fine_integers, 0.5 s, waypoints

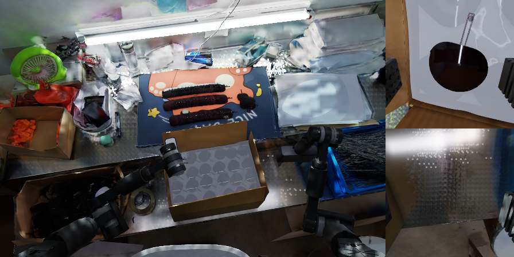R 476 -436 173, 0 0 -100, -1 -100 0, 80. L 498 55 182, 22 -6 -97, -96 -21 -21, 73. Camera 53 -19 1314, 47 0 -88, -2 -100 -2
47615,-43562,17264,31415,-134,-26,8000,49780,5475,18190,-23511,19078,-3216,7318

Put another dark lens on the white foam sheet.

47615,-43562,17264,31412,-123,-43,8000,50536,4694,19686,-23457,19327,-3567,7158
